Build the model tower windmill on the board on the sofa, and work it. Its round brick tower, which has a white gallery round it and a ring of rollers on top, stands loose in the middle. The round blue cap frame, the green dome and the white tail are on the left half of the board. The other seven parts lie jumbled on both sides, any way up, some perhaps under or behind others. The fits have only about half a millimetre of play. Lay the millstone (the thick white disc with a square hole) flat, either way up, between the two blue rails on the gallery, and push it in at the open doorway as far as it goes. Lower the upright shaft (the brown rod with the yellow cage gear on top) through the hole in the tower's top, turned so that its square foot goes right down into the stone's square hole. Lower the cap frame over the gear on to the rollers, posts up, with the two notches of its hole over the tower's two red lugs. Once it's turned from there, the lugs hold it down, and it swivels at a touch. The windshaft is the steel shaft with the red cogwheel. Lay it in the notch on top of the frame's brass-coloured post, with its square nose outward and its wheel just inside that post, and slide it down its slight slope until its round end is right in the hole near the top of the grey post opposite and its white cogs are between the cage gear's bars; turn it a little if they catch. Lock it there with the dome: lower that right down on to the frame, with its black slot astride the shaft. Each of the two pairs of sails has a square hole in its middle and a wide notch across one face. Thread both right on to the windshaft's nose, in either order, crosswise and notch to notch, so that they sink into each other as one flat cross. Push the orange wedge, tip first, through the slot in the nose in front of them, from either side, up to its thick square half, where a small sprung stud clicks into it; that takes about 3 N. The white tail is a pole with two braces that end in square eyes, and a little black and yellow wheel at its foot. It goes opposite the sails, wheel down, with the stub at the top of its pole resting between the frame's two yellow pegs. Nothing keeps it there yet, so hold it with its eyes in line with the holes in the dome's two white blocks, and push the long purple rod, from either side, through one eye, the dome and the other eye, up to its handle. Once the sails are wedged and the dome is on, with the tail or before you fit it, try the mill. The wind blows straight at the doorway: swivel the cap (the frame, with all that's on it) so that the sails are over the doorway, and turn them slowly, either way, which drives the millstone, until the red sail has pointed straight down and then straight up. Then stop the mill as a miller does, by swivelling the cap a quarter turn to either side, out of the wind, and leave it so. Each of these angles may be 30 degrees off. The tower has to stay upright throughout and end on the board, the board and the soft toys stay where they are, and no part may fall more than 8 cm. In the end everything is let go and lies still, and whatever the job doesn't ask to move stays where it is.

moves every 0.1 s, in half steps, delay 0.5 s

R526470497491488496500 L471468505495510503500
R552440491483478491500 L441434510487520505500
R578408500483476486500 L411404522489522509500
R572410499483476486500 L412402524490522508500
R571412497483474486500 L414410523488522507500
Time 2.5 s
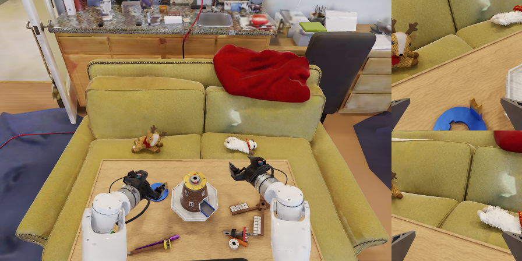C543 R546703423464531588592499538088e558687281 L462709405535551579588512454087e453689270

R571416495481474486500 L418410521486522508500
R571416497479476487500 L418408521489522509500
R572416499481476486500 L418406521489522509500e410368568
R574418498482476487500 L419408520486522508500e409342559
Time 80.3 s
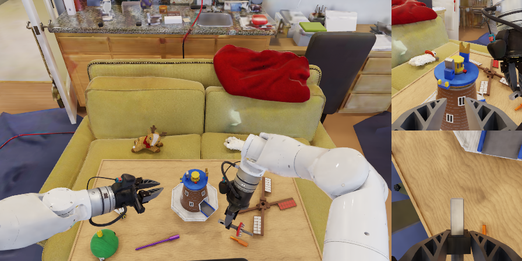C543 R531717361470590467547544577022e579606327 L473682377581534548551500414017e389603286

R472454507507534517490e549486452
R470454508508532518490e541486454
R480458513509532516490
R484460516506534515490
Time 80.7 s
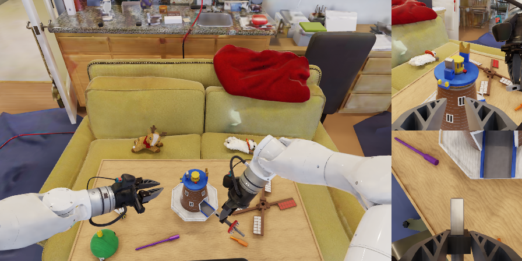C543 R526708363454587482561546565022e593603318 L473682377581534548551500414017e389603286

R483460519507534517490
R483460519507534517490
R483460519507534517490
R481460520507532517490
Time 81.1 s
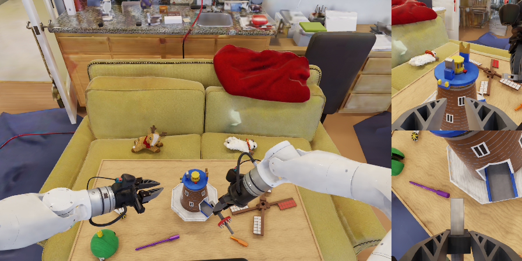C543 R520700365441581501569550552022e604602309 L473682377581534548551500414017e389603286

R480460518507532517490
R480458518509534516490
R480458518509534516490
R479458516507532517490
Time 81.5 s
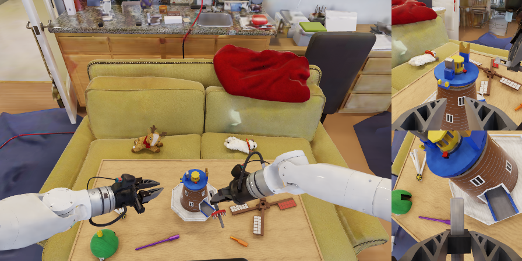C543 R517692370435573521575556535022e611603300 L473682377581534548551500414017e389603286

R482460517507532517490e510520485
R484464516507532517490e506520494
R487474514507532517490
R492484514506532515490
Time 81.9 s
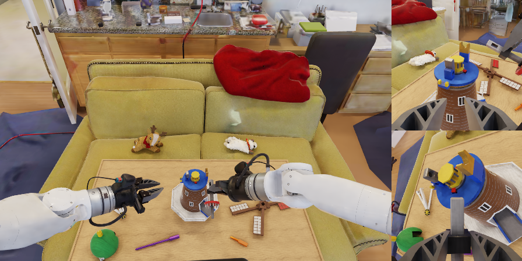C543 R515684375435564542575563520022e615606293 L473682377581534548551500414017e389603286

R493488513506532515490
R492488514506532515490
R491490512506532515490
R489488513506532515490
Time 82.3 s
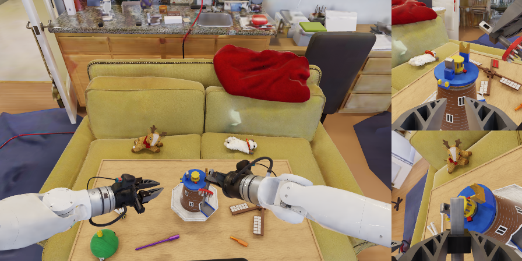C543 R512676380441554561570571505022e617609291 L473682377581534548551500414017e389603286

R488488511507532517490e471526551
R487486514507532517490e466536553
R493500513505530518490
R498508513505530518490
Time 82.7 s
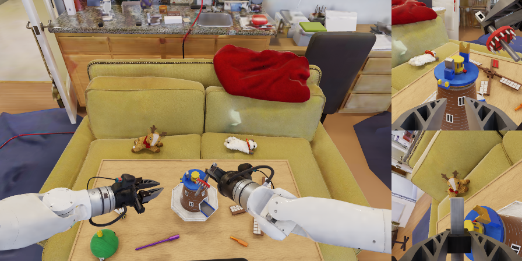C543 R513673385454544577561579492022e615610296 L473682377581534548551500414017e389603286

R510518515505534518490
R521518521504540520490e448722456
R527520515501534518490e455666456
R533524514500536516490e447634458
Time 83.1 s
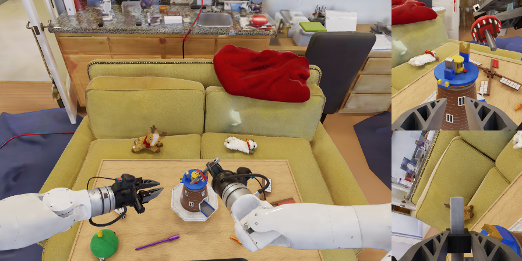C543 R513670389471534589549586483022e609617305 L473682377581534548551500414017e389603286

R523522512501530513490
R509512511503522514490
R509508511502520512490e447568475
R510510510501520511490
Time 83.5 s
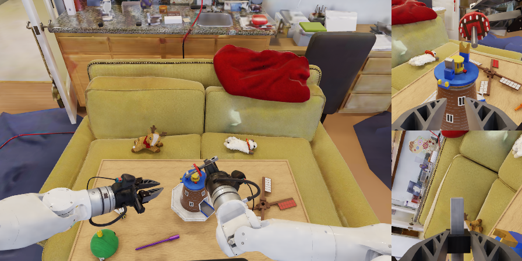C543 R512669392483527595539590481022e603644304 L473682377581534548551500414017e389603286

R509510511503520510490
R508506510502518508490e446550473
R502506503501510506490e465534478
R503504501
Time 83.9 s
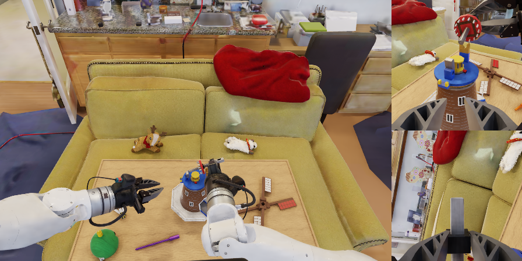C543 R516672394500525597526594476022e593664299 L473682377581534548551500414017e389603286

hold
hold
hold
hold
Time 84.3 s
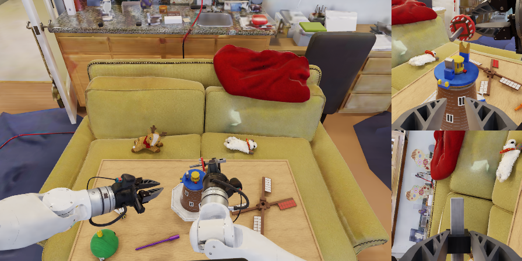C543 R518673396510523597518595475022e584674295 L473682377581534548551500414017e389603286

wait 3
R498516501
R497528499500498500490
R496536497e489526463
R499530498e482532455
R503528496
R502522499
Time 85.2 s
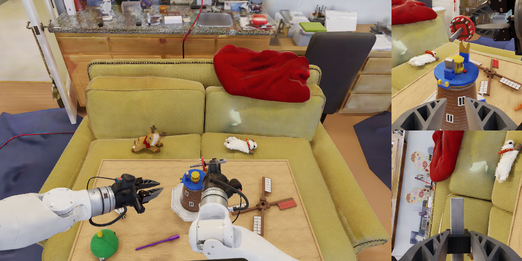C543 R518673396511522597517596476022e582675293 L473682377581534548551500414017e389603286

R500518500498498501490e481522465
R497514499e474526457
R503520496
R502516499
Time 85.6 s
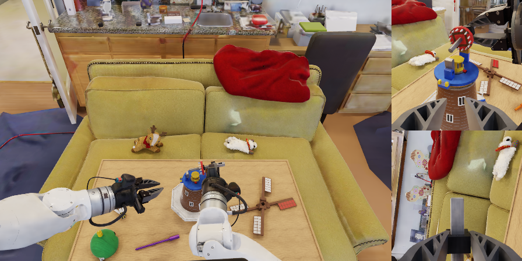C543 R517678396510522597517596476022e581679288 L473682377581534548551500414017e389603286

R500510500e483512477
R500506500e482512480
R502504499
hold
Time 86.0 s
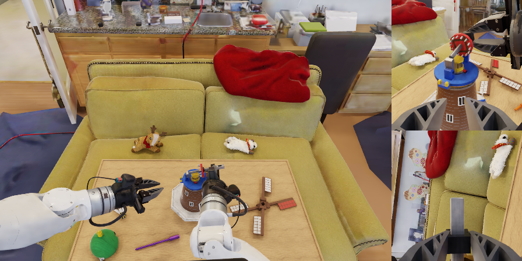C543 R517681396509523597517595476022e578682283 L473682377581534548551500414017e389603286

hold
hold
R498500501501498502490
R497500502501496502490
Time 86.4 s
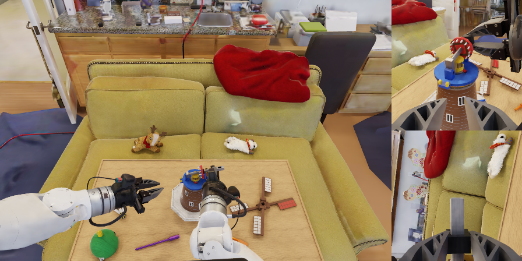C543 R518683396509523597517595475022e575684279 L473682377581534548551500414017e389603286

Re493508479
Re488508479
hold
hold
hold
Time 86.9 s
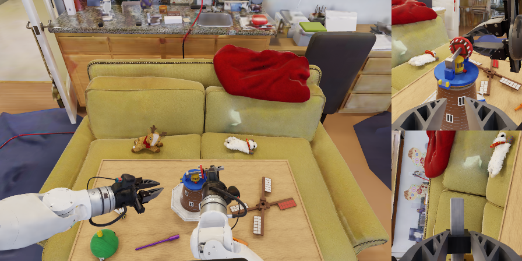C543 R517683396508523597516596476022e575684278 L473682377581534548551500414017e389603286

hold
R498500501500496500490
R498500501502492499490
Re501504481
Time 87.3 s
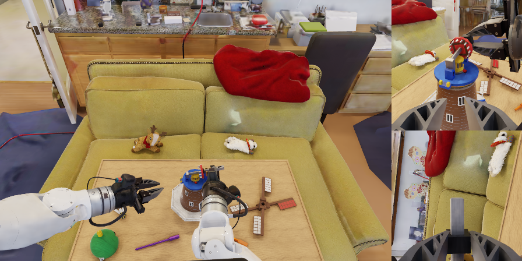C543 R517683397508523597517596476022e574685276 L473682377581534548551500414017e389603286

Re493506483
hold
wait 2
R496502500
R493502499
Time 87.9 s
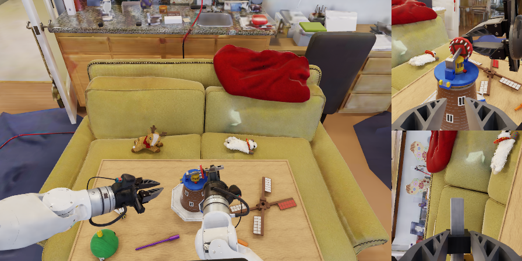C543 R517683397504522597518596477022e575685275 L473682377581534548551500414017e389603286

R490502499
R487504498e469512481
R490502499e470512480
R499504498
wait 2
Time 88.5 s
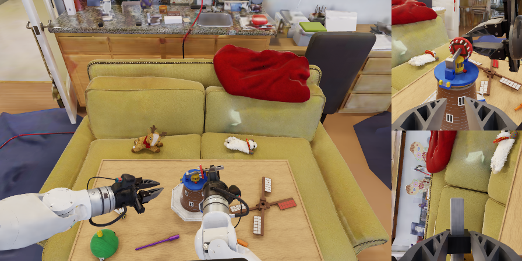C543 R517683397504522597518596477022e574686274 L473682377581534548551500414017e389603286

hold
hold
R497502499498500501514
R497502499498500501513
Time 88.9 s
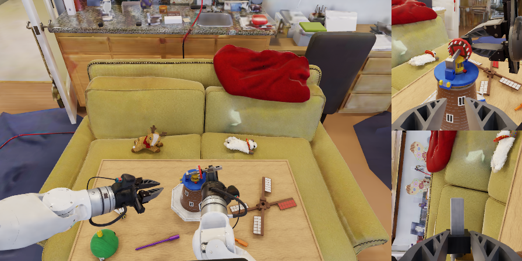C543 R516683397505522597518596478022e571687272 L473682377581534548551500414017e389603286

R498500501500500500511
hold
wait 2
R499492482
R500486468
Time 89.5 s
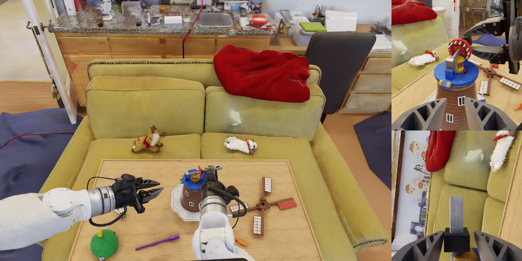C543 R515684397504523597517596477033e570687271 L473682377581534548551500414017e389603286

R498486464
R500494479e489506472
R497494483e484506472
R502494483
R502492483
R501494486
